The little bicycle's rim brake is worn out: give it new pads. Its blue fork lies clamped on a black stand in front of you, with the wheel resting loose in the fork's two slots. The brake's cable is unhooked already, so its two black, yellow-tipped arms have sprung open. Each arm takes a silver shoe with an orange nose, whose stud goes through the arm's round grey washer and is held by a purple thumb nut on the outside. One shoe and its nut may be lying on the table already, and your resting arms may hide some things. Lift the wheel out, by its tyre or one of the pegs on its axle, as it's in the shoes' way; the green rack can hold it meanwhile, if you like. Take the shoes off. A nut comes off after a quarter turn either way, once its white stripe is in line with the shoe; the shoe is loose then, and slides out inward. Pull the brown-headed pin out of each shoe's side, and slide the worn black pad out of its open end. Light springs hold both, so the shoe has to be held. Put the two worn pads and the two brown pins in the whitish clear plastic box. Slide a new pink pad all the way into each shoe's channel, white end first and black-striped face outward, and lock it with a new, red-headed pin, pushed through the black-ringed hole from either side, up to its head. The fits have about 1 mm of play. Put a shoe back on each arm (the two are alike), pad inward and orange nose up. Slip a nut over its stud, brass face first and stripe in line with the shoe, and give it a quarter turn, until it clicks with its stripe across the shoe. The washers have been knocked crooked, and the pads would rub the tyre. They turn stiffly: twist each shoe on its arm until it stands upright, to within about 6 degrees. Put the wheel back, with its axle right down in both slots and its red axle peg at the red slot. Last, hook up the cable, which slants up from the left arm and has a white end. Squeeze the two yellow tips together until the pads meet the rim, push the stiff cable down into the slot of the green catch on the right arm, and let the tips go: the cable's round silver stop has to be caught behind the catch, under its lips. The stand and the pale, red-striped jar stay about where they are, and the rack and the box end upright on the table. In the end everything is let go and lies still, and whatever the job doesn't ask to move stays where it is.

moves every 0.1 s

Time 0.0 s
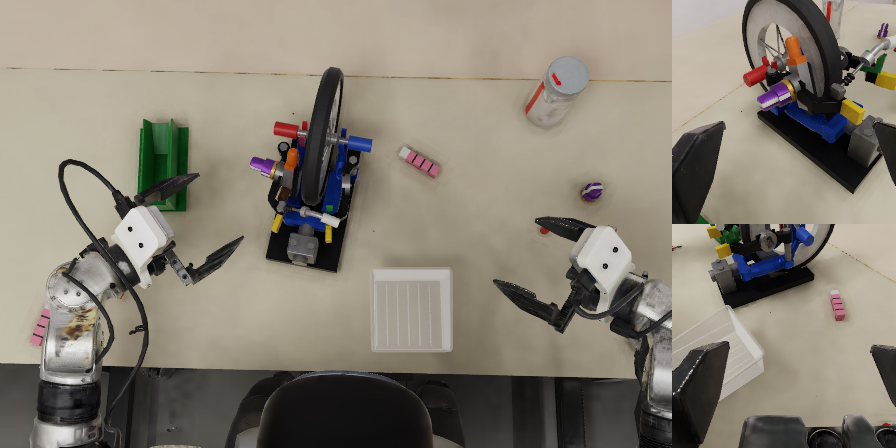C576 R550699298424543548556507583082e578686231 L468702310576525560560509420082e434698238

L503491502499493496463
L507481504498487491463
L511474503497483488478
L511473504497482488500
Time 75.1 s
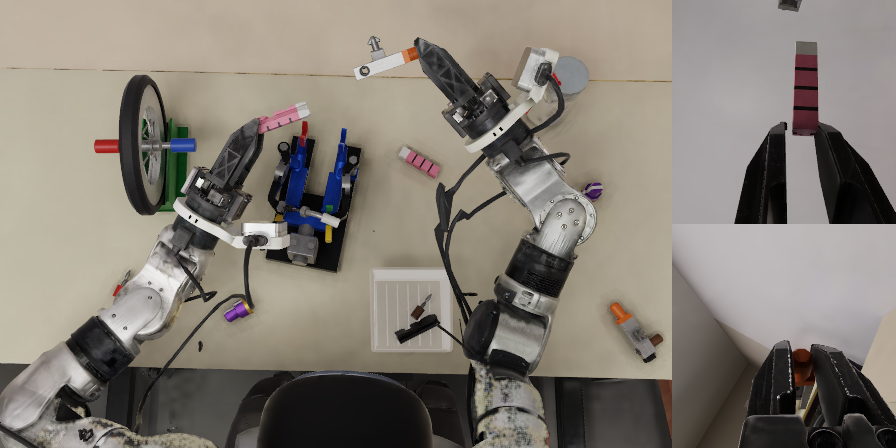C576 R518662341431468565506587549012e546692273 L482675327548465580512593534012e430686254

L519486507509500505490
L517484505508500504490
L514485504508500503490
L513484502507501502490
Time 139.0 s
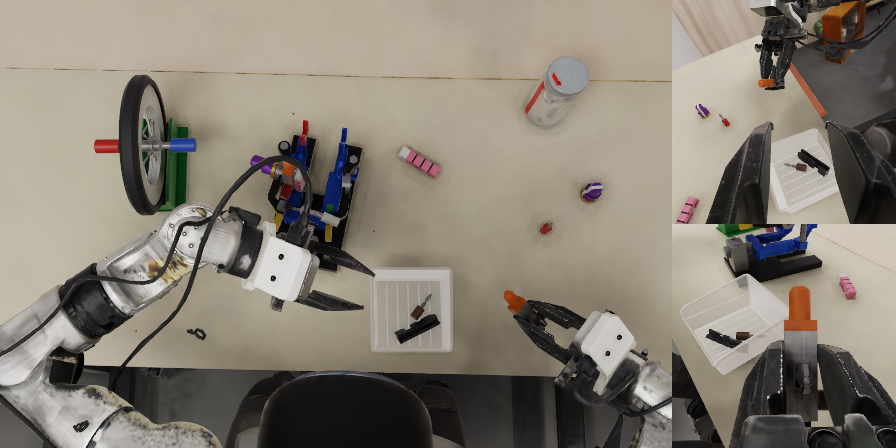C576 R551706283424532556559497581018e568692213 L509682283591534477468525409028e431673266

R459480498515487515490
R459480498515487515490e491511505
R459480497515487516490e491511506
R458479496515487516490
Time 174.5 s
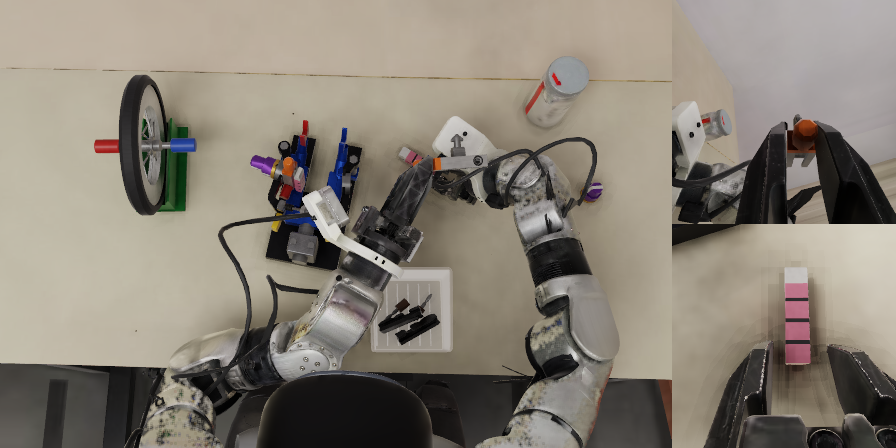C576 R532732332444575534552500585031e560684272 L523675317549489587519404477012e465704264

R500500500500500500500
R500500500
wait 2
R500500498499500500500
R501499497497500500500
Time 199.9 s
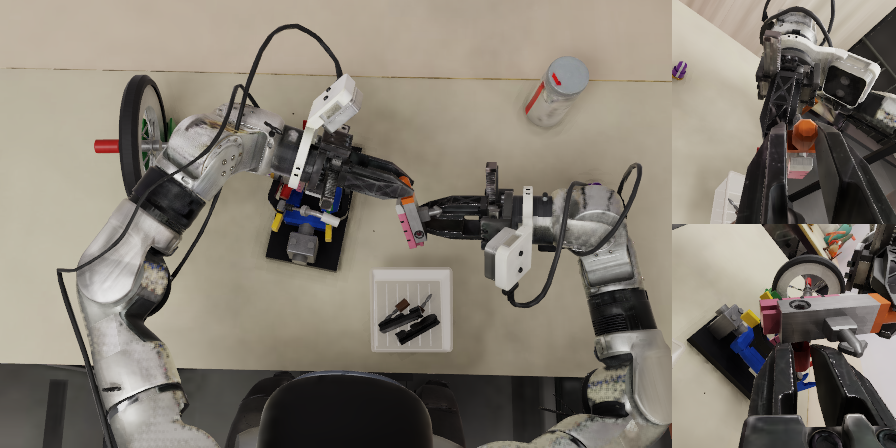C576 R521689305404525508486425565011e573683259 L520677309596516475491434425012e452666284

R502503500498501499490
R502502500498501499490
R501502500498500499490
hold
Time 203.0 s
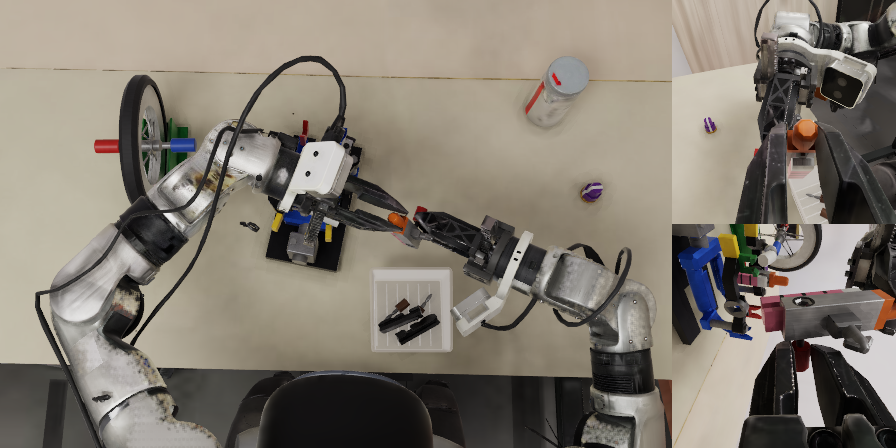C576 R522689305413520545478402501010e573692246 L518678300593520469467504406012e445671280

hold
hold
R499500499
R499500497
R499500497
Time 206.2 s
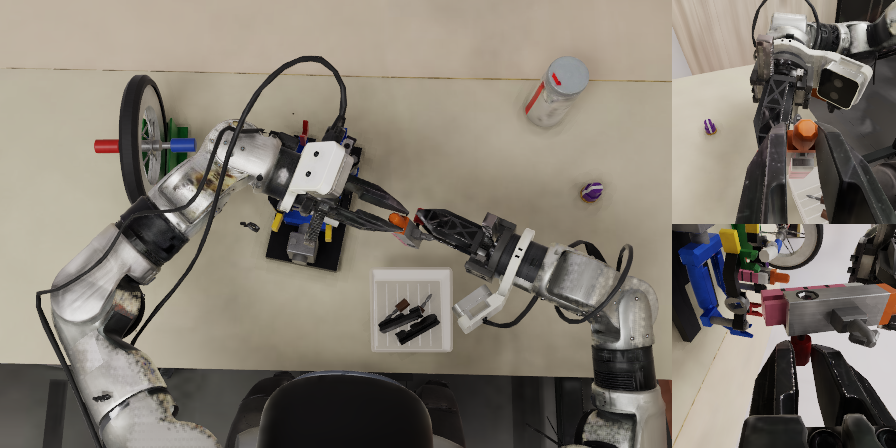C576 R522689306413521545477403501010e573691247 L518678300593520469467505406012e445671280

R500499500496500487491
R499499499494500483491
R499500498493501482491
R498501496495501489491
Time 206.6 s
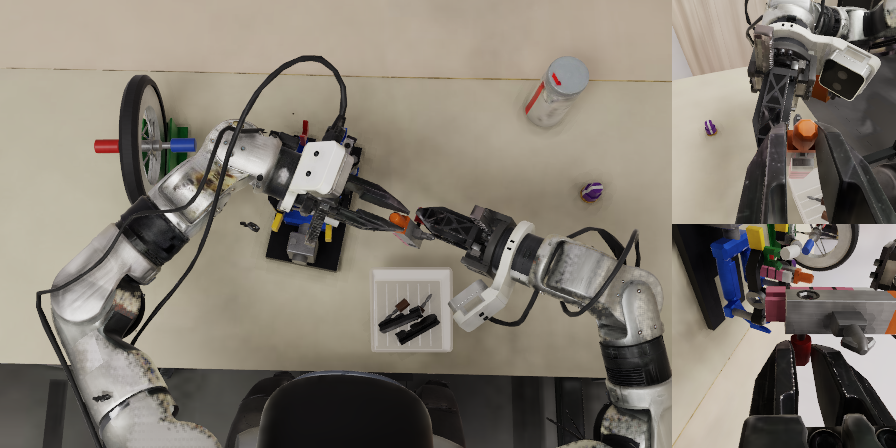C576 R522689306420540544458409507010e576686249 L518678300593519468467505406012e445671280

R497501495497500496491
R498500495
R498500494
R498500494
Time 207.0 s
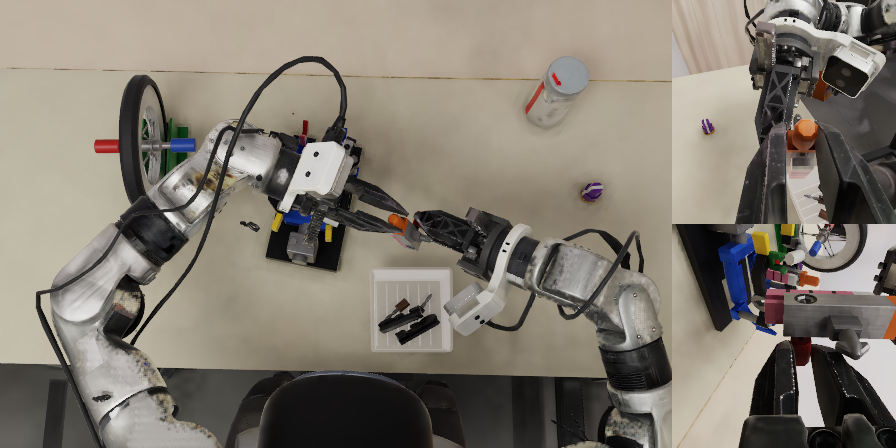C576 R522689305421543544457410509010e577685249 L518678300593520468467504406012e445671280

R498500494
R499499496
R499499497
R499499497
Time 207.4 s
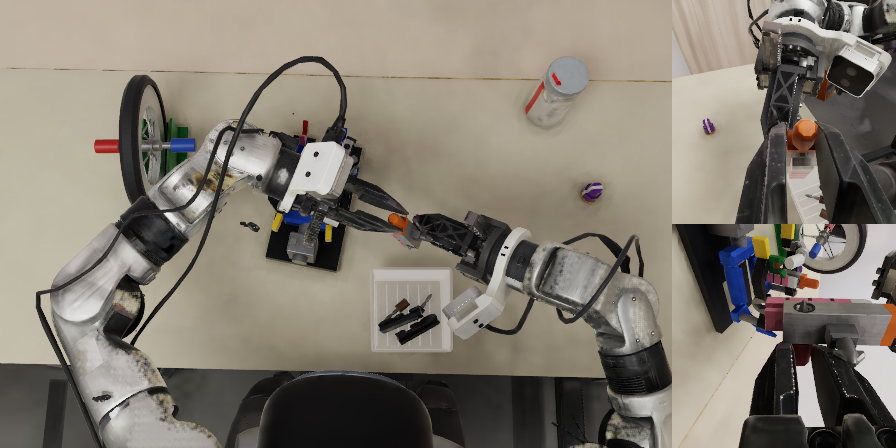C576 R522689304421543544457410509010e577685248 L518678300593520468467504406012e445671280

R499500498
R499500498
R499500497
R499500498
R499500498
hold
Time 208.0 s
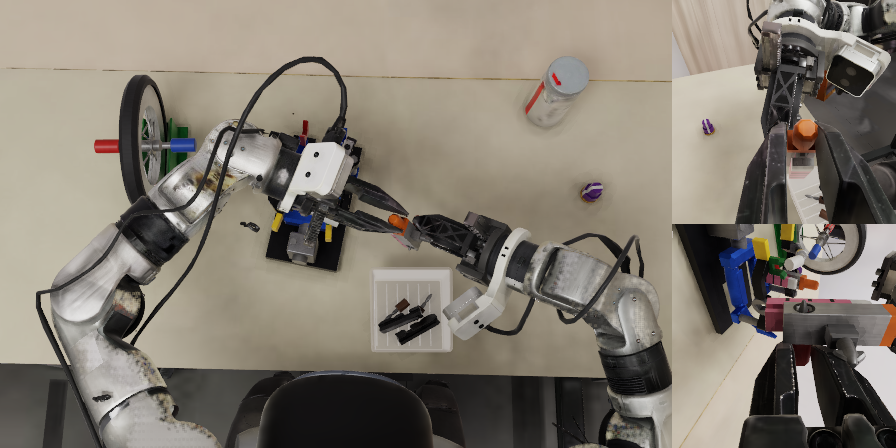C576 R522689304421543544457410509010e577685248 L518678300593520468466504406012e445671280

hold
R500499501
R500500502
R500500503500500500514
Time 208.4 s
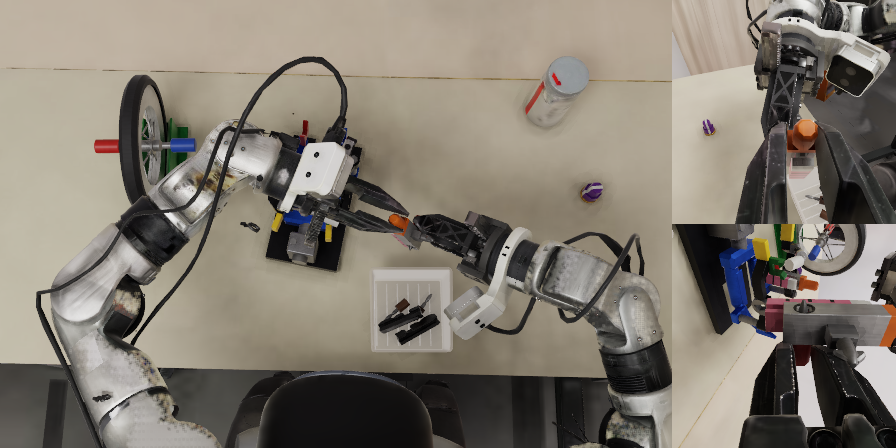C576 R522689304421543543457410509011e577685248 L518678300593520468467505406012e445671280

R500500502500500500512
R500499501501500500508
R498497501
R498497501
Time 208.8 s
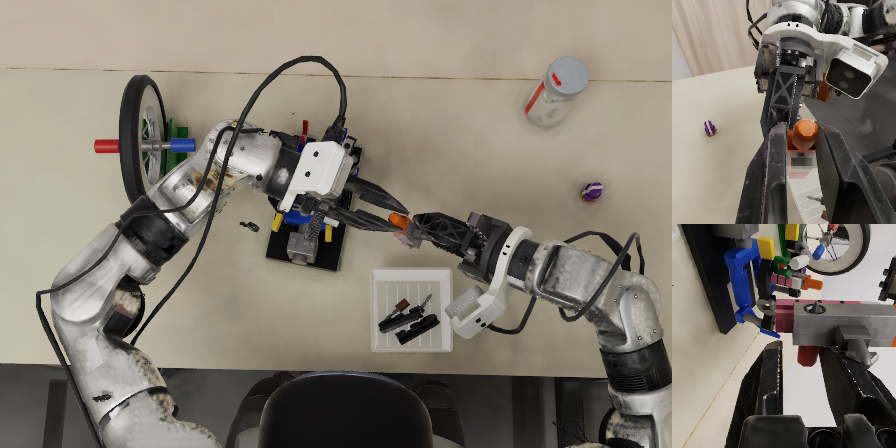C576 R522690304421544543456411510020e577684248 L518677300593519468467505406012e445671280

R498497501
R511496510502501498507
R523495519502503496507
R523499517500504496500 L499501498
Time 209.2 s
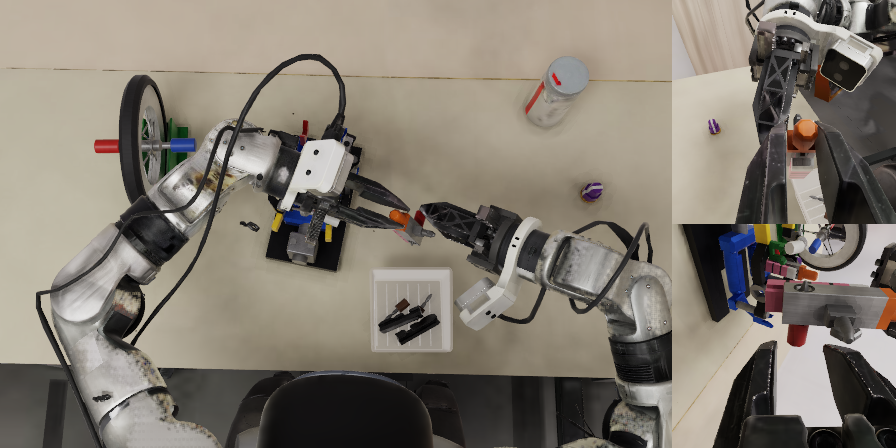C576 R525688307422544544454411505026e577682251 L518678301593520470469505405012e445671280

R523509524499507492500 L493502509500498505490
R522514530501508488500 L487502522499493509490
R524518534501509485500 L485503529500490511490
R527524532501510484500 L482503532499488512490
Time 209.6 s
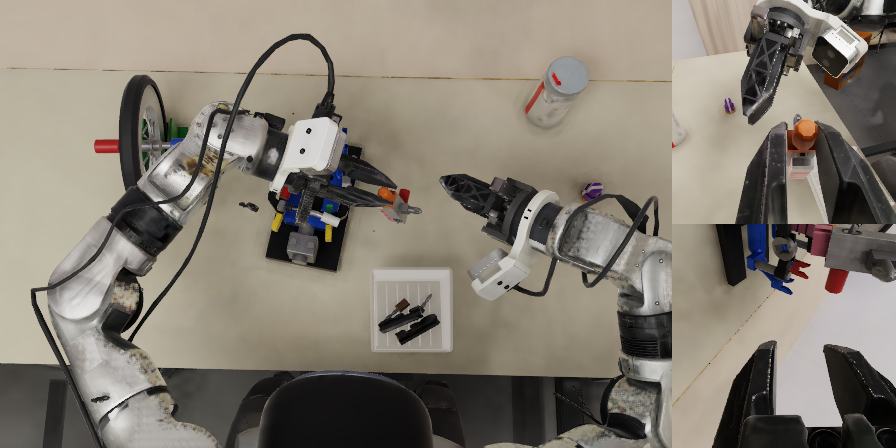C576 R531690316429551550444417505026e576680255 L514678308593528478476502403012e446668280

R530525532501510482500 L481504532499488514490
R528521527501509485500 L483503528499489512490
R531522524502509483500 L482504523499489512490
R535524523502509481500 L480504519499488513490
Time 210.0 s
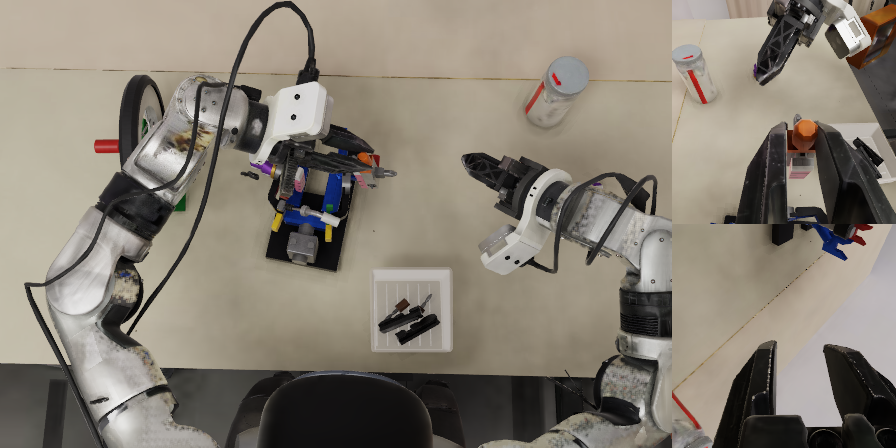C576 R539697324443560556431428507026e575679260 L509679317590542490489499401012e446663281

R529519519502508484500 L484503514500490511490
R533520515502507483500 L483503507500489512490
R537522513503507481500 L482503502499487514490
R532517511502506484500 L486502498499491512490
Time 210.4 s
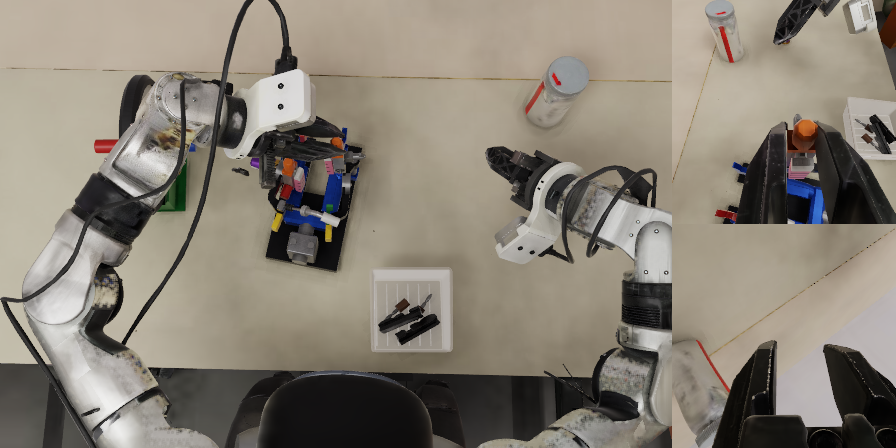C576 R548703328458568560419442508026e574678261 L502680321583555504505499400012e443659279

R535515508503506483500 L488505494499491511490
R540517506503505481500 L485507493499489512490
R535514505503505483500 L487505493499491510490
R536516501502504483500 L496509495499496506490
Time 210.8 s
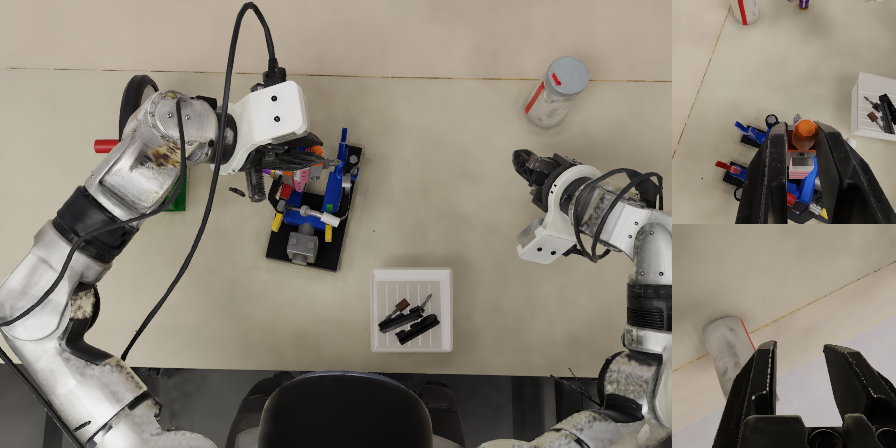C576 R557708329471572563410457508026e575677260 L497682319575566513517500401012e440656276

R540517497503504481500 L499514498
R537514497502504483500 L499512499
R535512494503503483500 L500506499
R536511491502503483500
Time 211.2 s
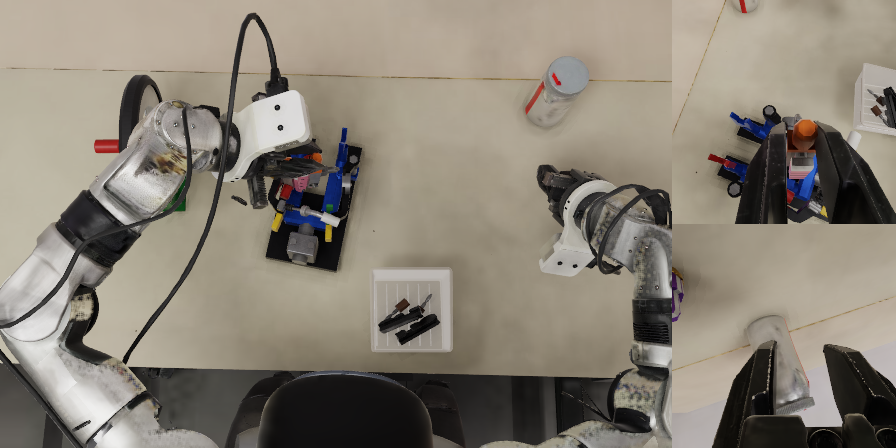C576 R567714326484576563404473509026e577677256 L497686319573567513517500402012e439657276

R537512490502503482500
R524505496503502488500
R522503497503502489500
R523503496502502490500
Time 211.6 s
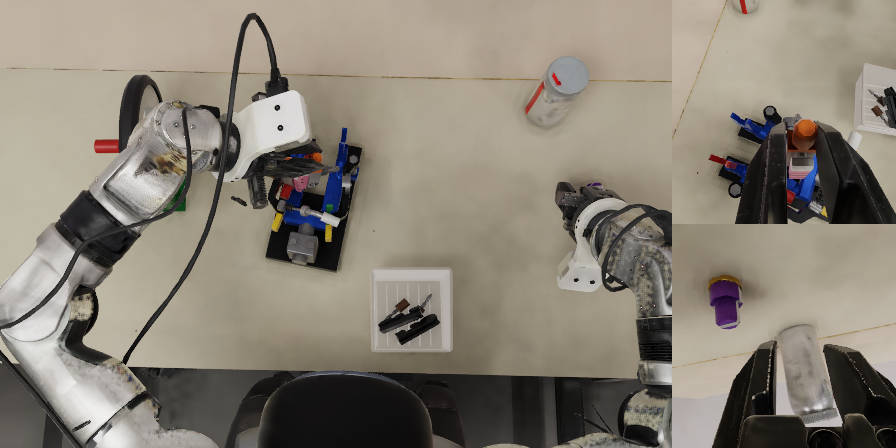C576 R573717323493577564402484508026e579676252 L497686319573567513517500402012e439657276

R525504495502503489500
R522503495502503490500
R519502497502503492500
R518500498502502492500
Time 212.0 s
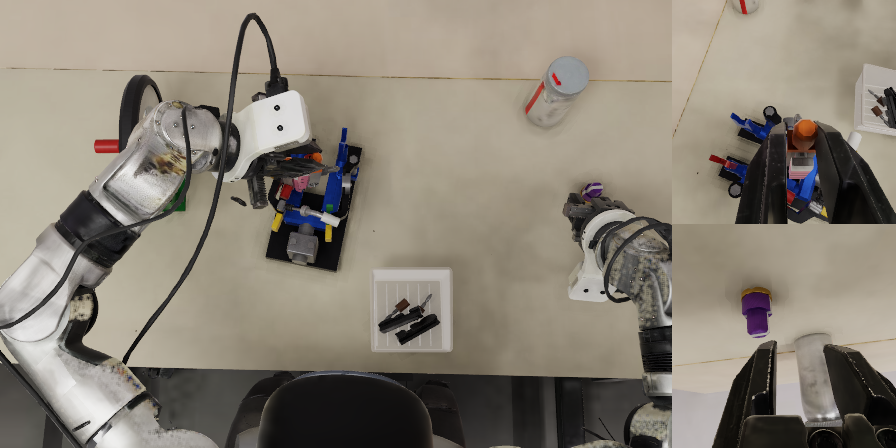C576 R576719320498577564401491508026e580676249 L497686319574567513517500402012e439657276

R518500498502502493500
R519501497502503492500
R519501497502503492500
R516500499502503493500e503492497
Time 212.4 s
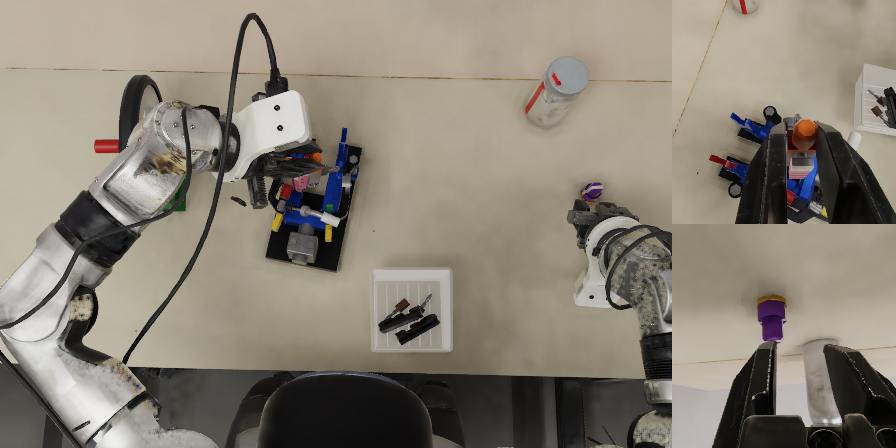C576 R579720319501577564400496507026e581676248 L497686319574566513517500402012e439657276

R514498501502503495500e502492498
R510498501501503497500
R509498502501502498500
R510497502501503497500
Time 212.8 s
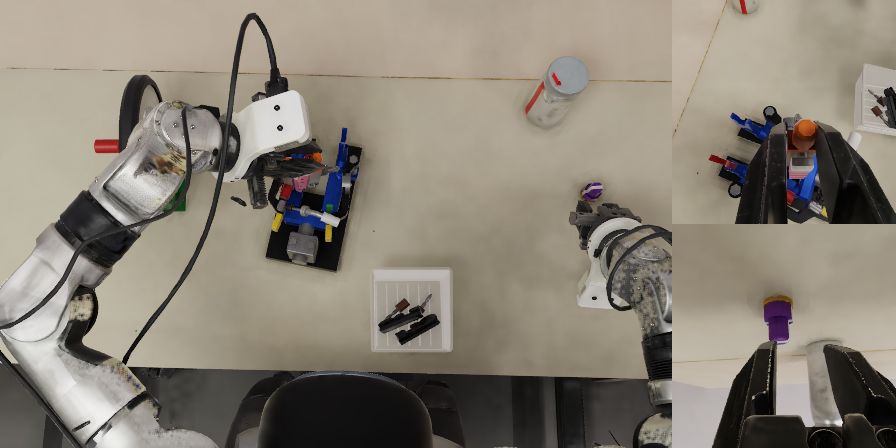C576 R580720319502577564400497507026e581674248 L497686319574566513517500402012e439657276

R511497501501503497500
R509497501502502497500
R506498501
R504499501
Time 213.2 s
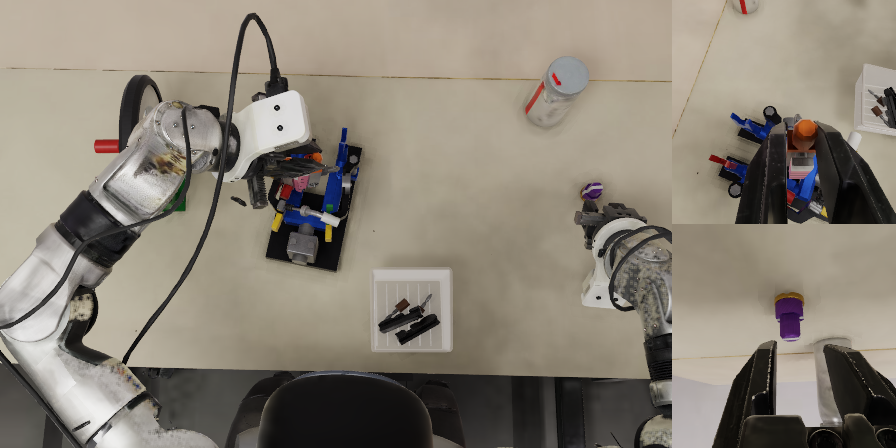C576 R581720319505576565400499509026e581674247 L497686319574566513517500402012e439657276

R502499500
hold
hold
hold
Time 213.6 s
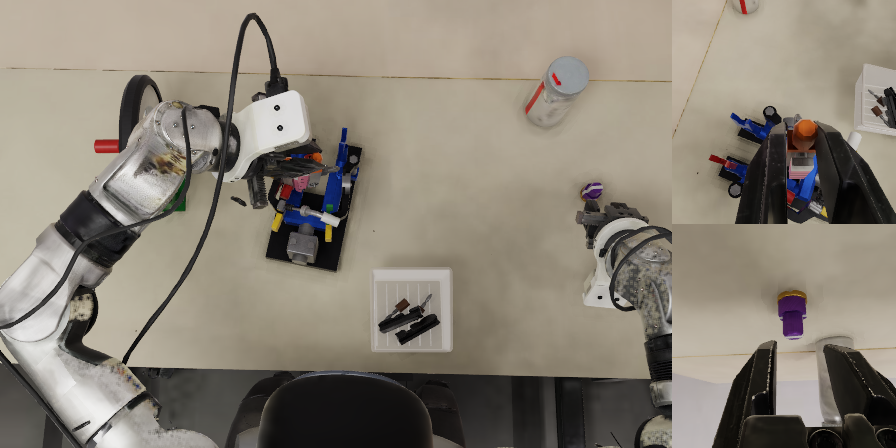C576 R582720319505576565400499509026e581674247 L497686319574566513517500402012e439657276

hold
R500502502 L500501500
R501504504500499500500 L500502499
R501505505 L500503499
R500507505499498500500 L500504500
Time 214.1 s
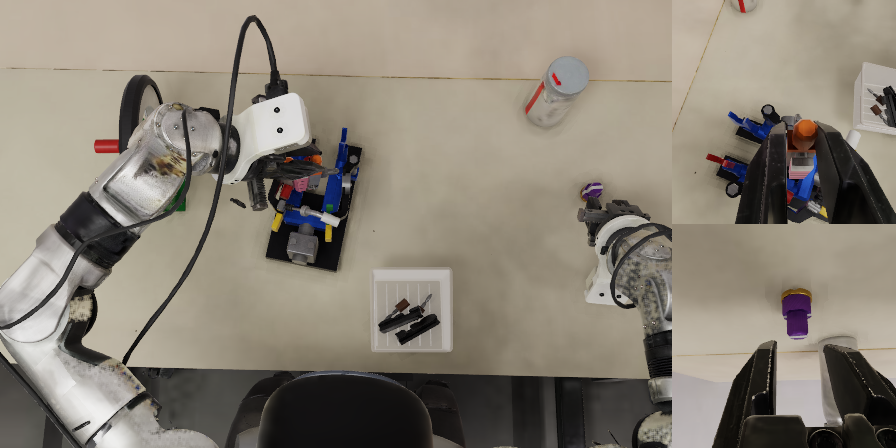C576 R583720320505575566400500508026e581674248 L497687319574567513517500401012e439658275

R499507505 L500506500
R500507505 L500507500
R499508504499498500500e499496507 L500507500
R499507505e499494507 L500507501
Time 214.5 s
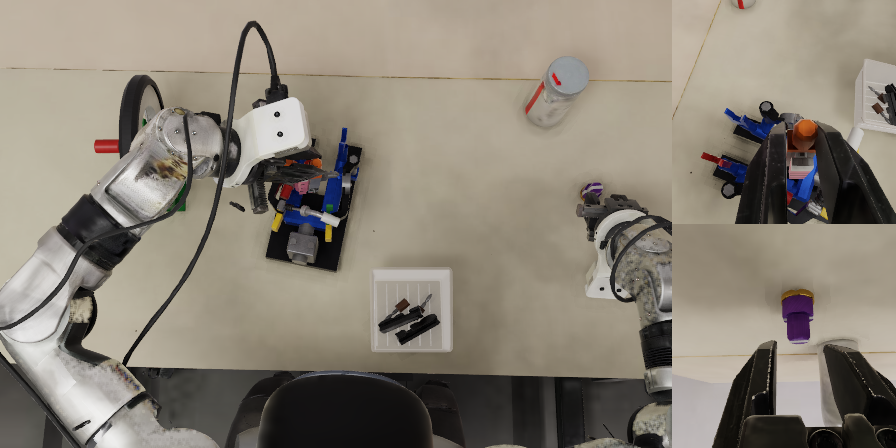C576 R583722322505575566400501506026e580675250 L497689319574566512517499401012e438659275

R499508504499498500500 L500507501
R499509503 L500507501
R499509504499498501500 L501508501
R499507505 L501508501
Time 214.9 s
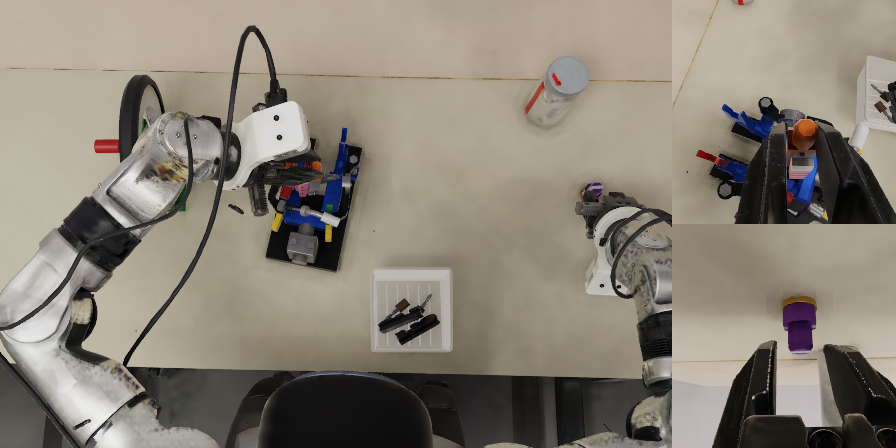C576 R583724324503576565400500505026e580674252 L497691319574566512518499402012e438660275

R500507505500498500500 L501508500
R500507505e497496508 L501508500
R500506505500498500500e498494508 L501508500
R499505503 L501508501
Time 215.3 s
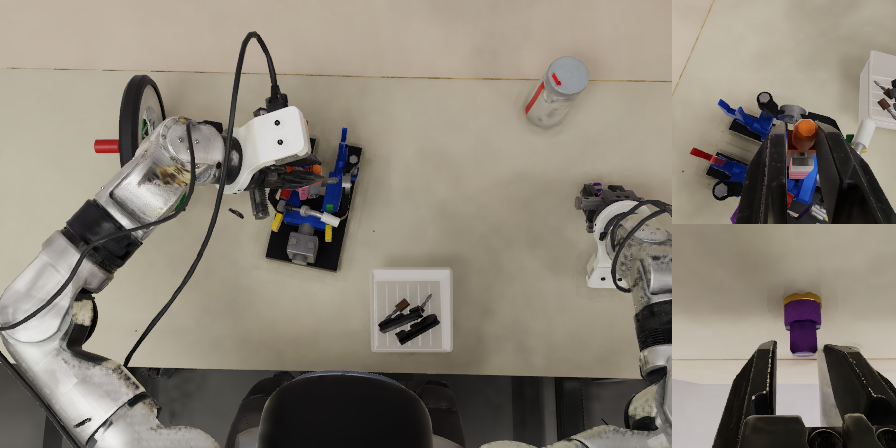C576 R583725326502575566400501502026e579673255 L496694318574566513518499402012e438662275

R500506499 L501508501
R499503500 L501507501
R497501501 L500508501
R497500501 L500508501
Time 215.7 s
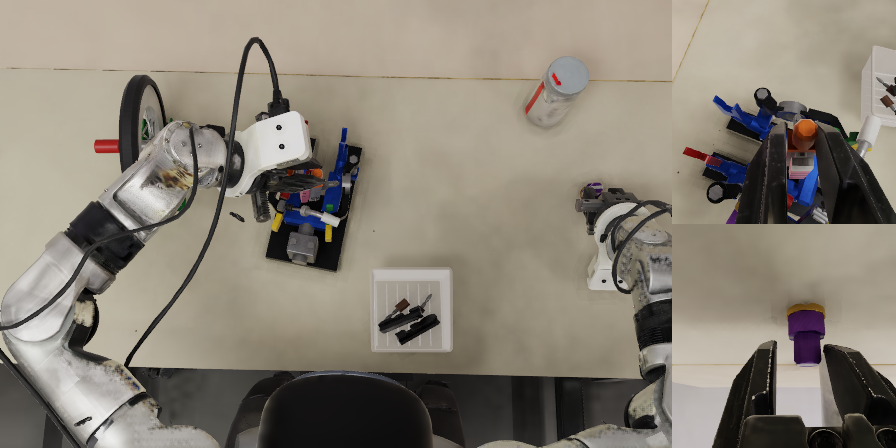C576 R584726325502576566400501502026e579673255 L497697318574566512517499402012e438663275

R497500501 L501508501
R498501500e500494503 L501508501
Re500493503 L501508501
R500502499 L500507501
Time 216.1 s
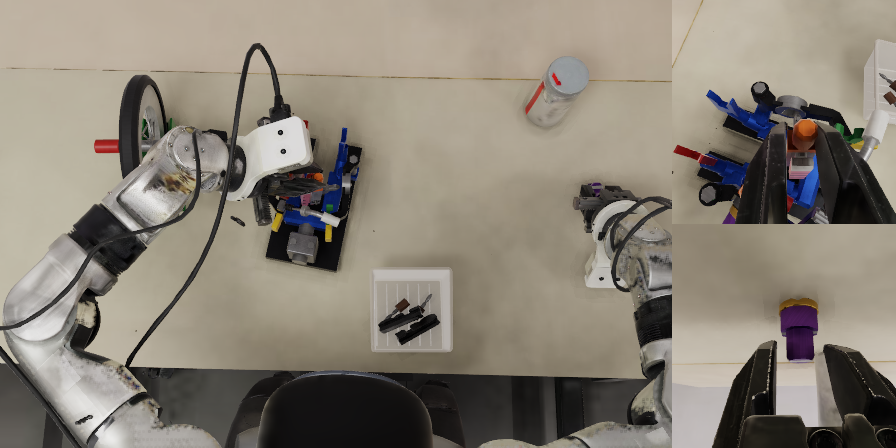C576 R583726326501575566400500502026e579672256 L497699318574566512517499401012e438664275

R502502498 L500505501
L500502502
L500501502
hold
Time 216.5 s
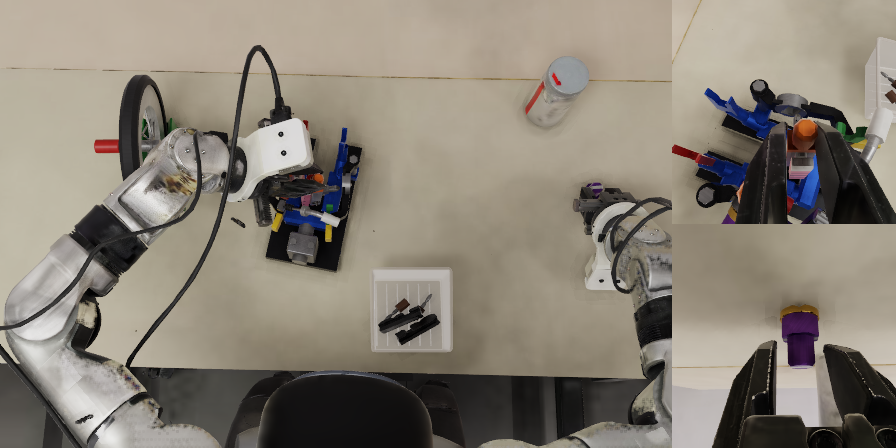C576 R583727325501576565400500502026e579672256 L497700318574566512517499401012e438665275

hold
R500498501
hold
hold
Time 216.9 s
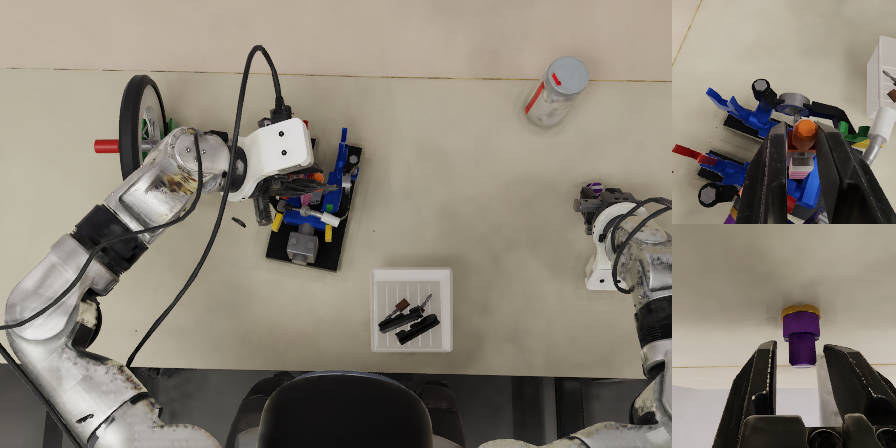C576 R583726325501576565400500502026e579671256 L497700318574566512517500401012e438665275

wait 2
R499501501 L500499501
R499502502500499500500 L501499502501501499490
R499501502500499500473
R499502501500499500473
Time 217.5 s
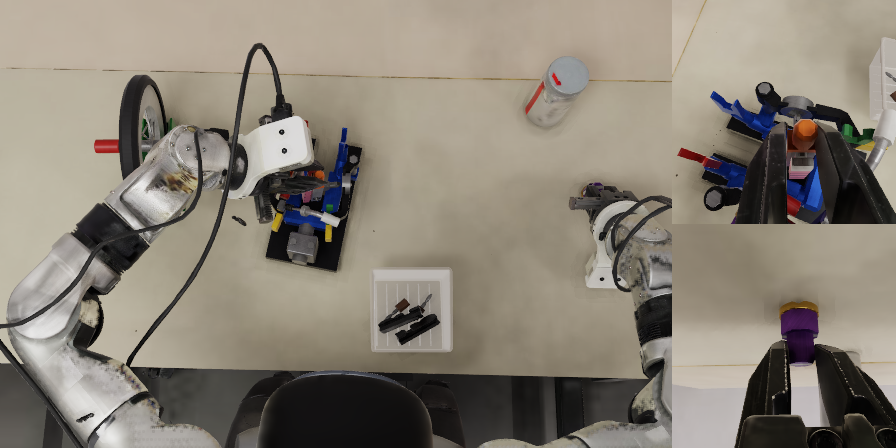C576 R583726326501575566400499502015e579672256 L497700319574566513516501401012e438665275

R499502500500499499486
R499501500500499499486
R499502500500499499486
R495487499500499502490 L500501498506502501490
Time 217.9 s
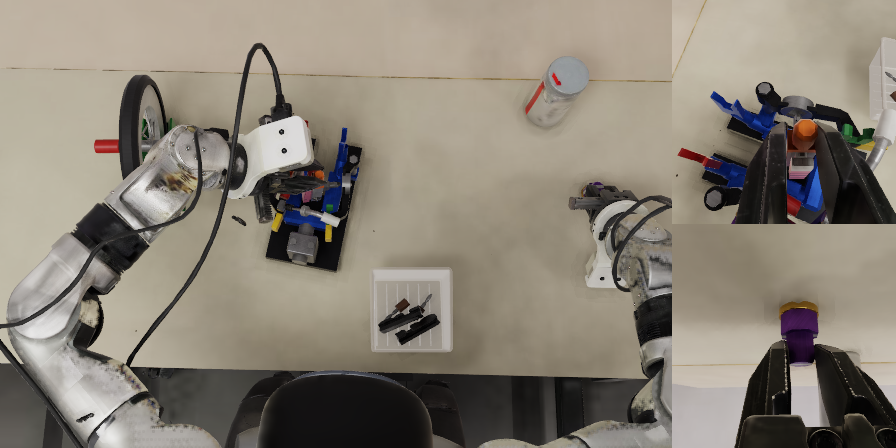C576 R583726326501575566400500501015e579671256 L497700319574566513516501401012e438665275

R492473498500499505490 L500501497511504501490
R478469498499499513490 L502500496515506501490
R468473498500500520490 L503498497517506500490
R462479497499500524490 L503498497517506500490
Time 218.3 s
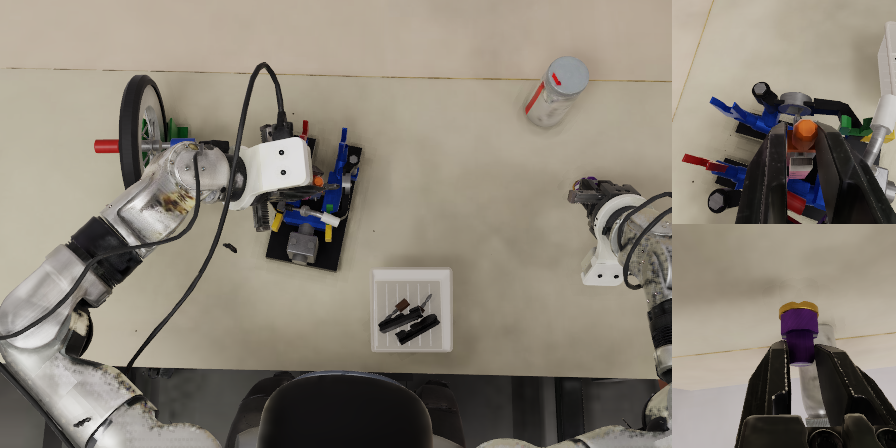C576 R577717325490575565401486501015e580667254 L497702318575564518510516402012e436666273

R462478497500500525490 L503497498518506500490
R463480496500499524490 L502496500515506499490
R464478497500499524490 L502497499510508497490
R464478497500499525490 L501498500508507496490
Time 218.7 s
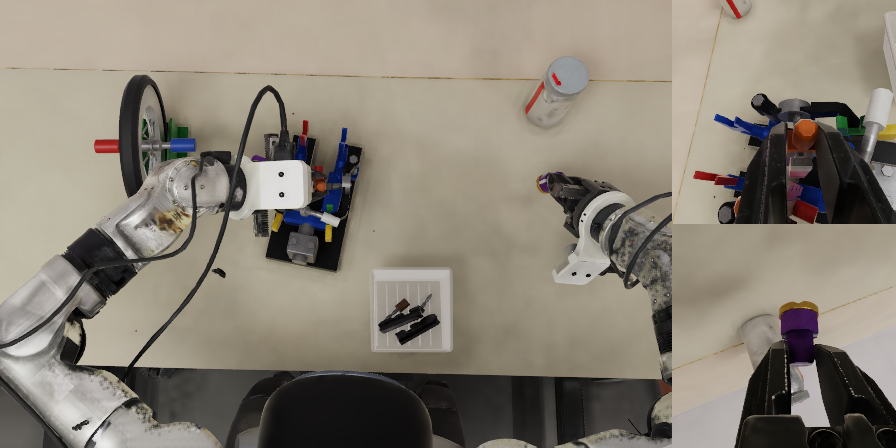C576 R565711324470570565408460501015e581666253 L498702317578559521503531405012e434667271

R464478496500500525490 L499498501507507496490
R464477496500500525490 L499498501507507497490
R464476497500500525490 L500498501507507497490
R465476498500500525490 L500498501504504498490
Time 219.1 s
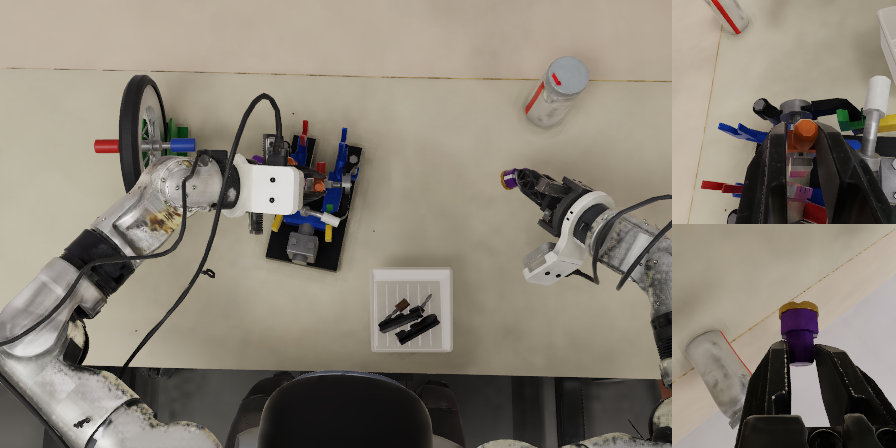C576 R553705323452559565423437501015e581666252 L497702317581555519496537407012e434669271

R464476497500500525490 L500498500502502498490
R463478497501499525490 L500498500
R463479497501499526490
R463482497501500526490 L502498501
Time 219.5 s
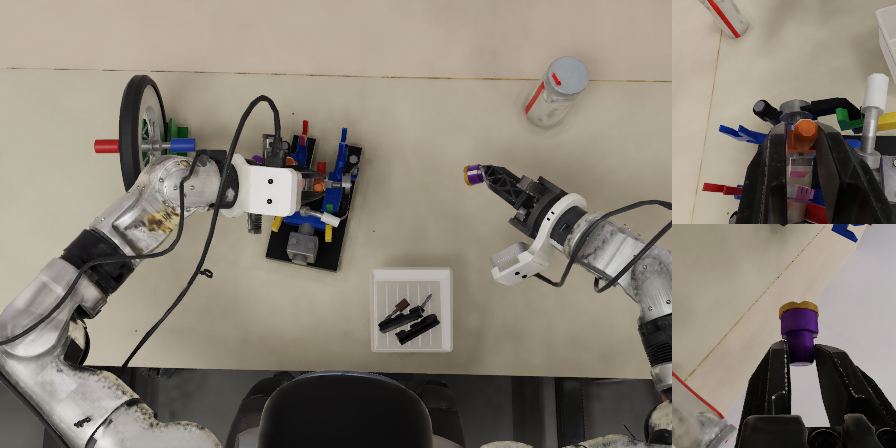C576 R542700322438544565443418501015e581669251 L497702317582554518495538408012e434670271

R464485497500500526490 L503499501
R464491497500500525490 L503499501
R464496498500500525490 L503499501
R467505498500500524490 L504499501
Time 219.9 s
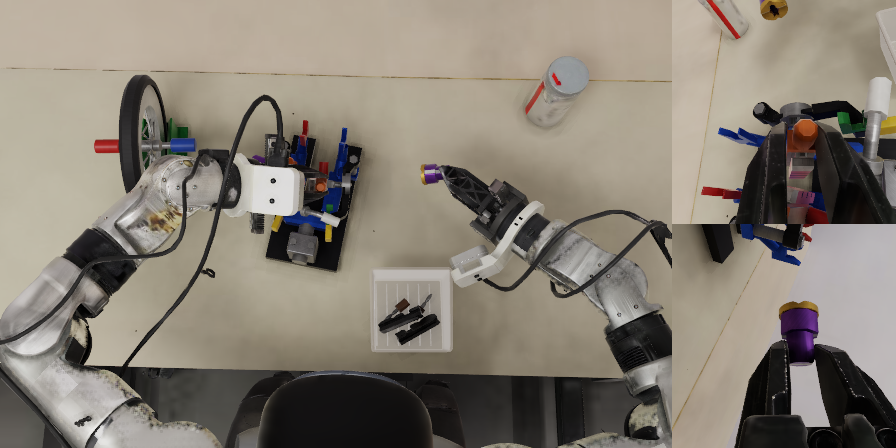C576 R529699322428524565469405501015e579676252 L498702317582554518496538408012e435670271

R473511498500500521490 L504499501
R480515497500500516490 L504499500
R485514498500500511490 L503499500
R487511497500500509490 L502498499
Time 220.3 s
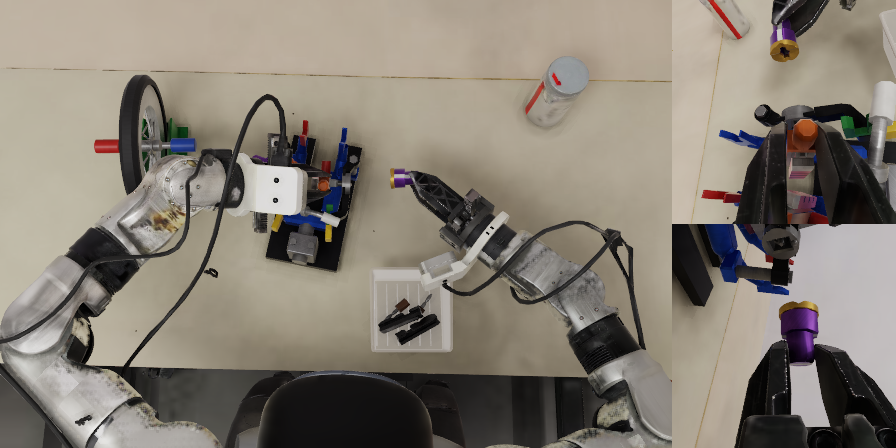C576 R521704321425510565487401500015e575685253 L499702317582554519496538408012e435670272

R489510497500500508490 L501498499
R491508497500500507490 L501499499
R492506498500499506490
R493505498500499505490
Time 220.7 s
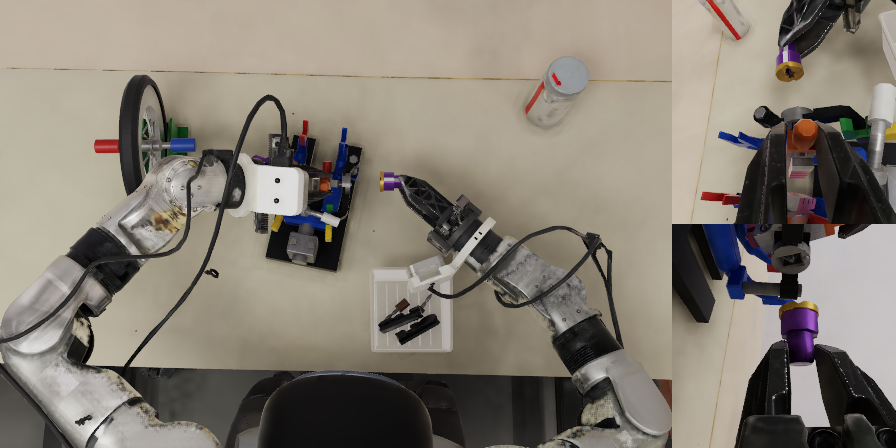C576 R519707321425505566494400500015e573688254 L499702317582554519496538408012e435670272

R493506497499499505490
R492504497500499505490
R492504497500499505490
R494502497500499504490
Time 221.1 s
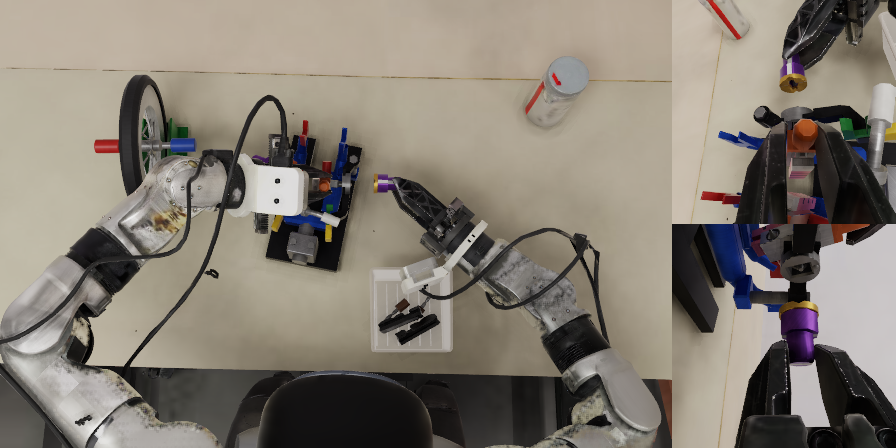C576 R517709321425502566498400500015e571690254 L499702317582554519496538408012e435670272

R496500497
R497499497
R497499497
R496499497
R496499497
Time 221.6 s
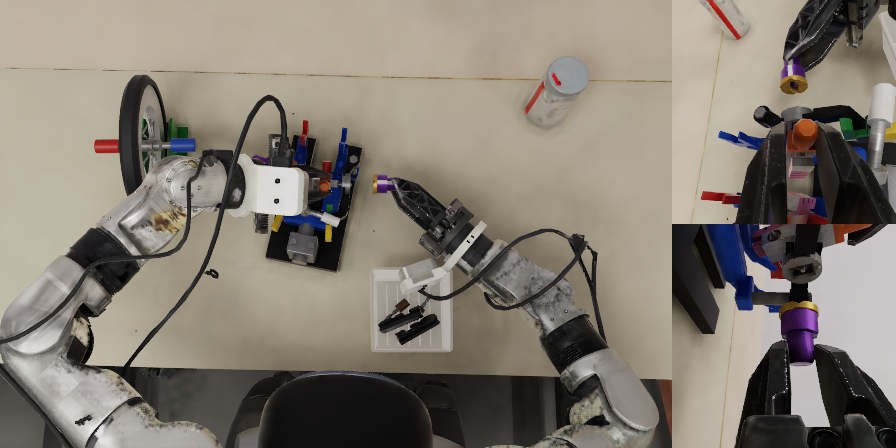C576 R517709321425501566498400499015e571691254 L499702317582554519496538408012e435670272

R497499497
R498499498
R498499499
hold
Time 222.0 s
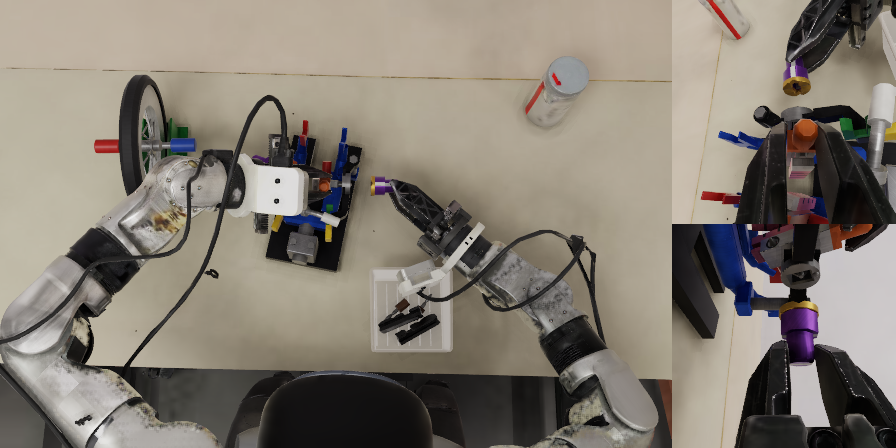C576 R516709320424500565499400500015e570691254 L499702317582554519496538408012e435670272

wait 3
R498499500 L501500500
R496499500 L502500500499501500490
R495499501 L504500500
R495499501500501501490 L505500500
R497499501 L507500500
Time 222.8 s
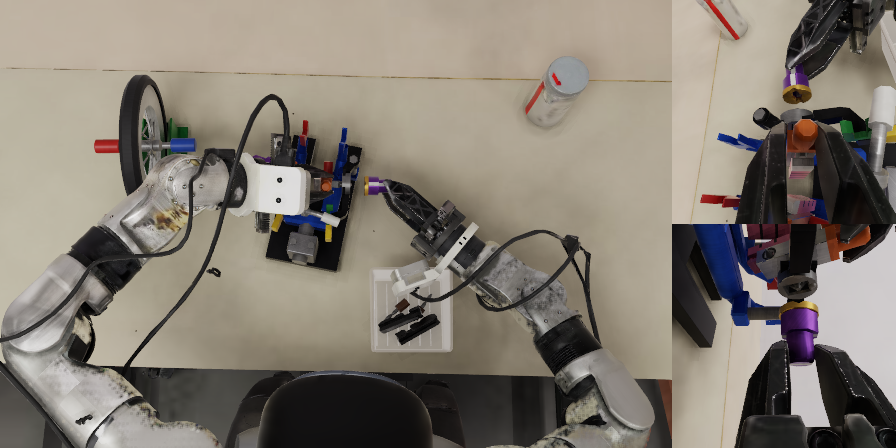C576 R514709320424499565501400500015e570691254 L500702317582555518495538408012e435670272

L508500500
L508500500
L508500500
L506500501494500499490
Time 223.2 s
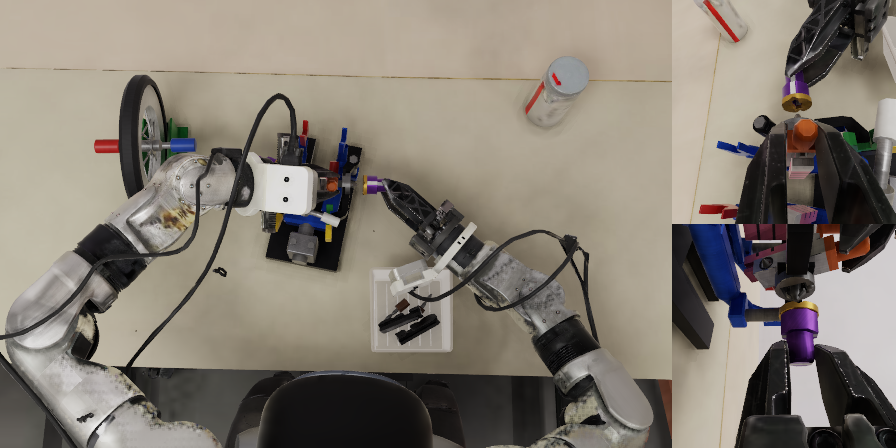C576 R514709321424499565501400499015e570692254 L501702317582555518495537407012e437670273

L504500503488500499490
L502499504484499499490
L501499505483499499490
L500499505482499499490
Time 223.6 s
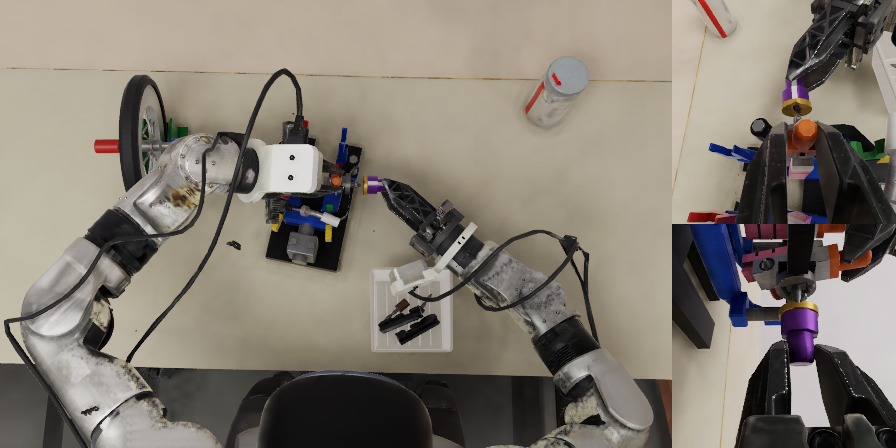C576 R514709321424499566501400500015e570692254 L502702318582557508495521402012e440670276

L500499505482499499490
L500500503488499499490
L500500502494499499490
hold
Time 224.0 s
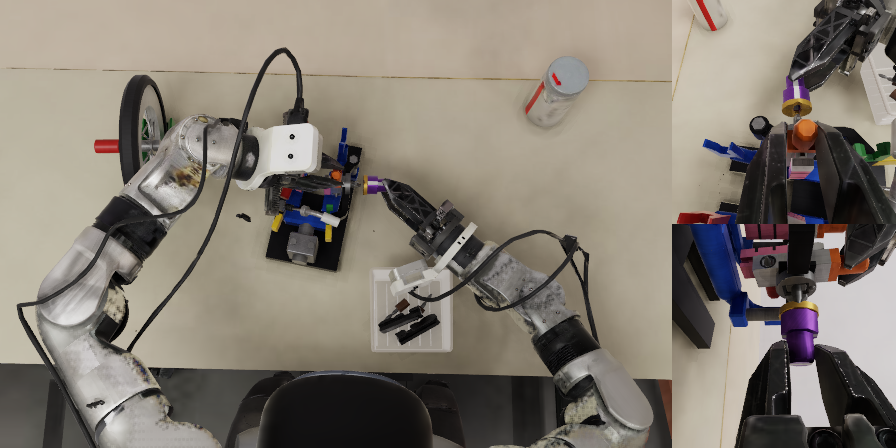C576 R514709321424499566501400500015e570692254 L502702319582557502495510401012e443670278

hold
hold
hold
hold
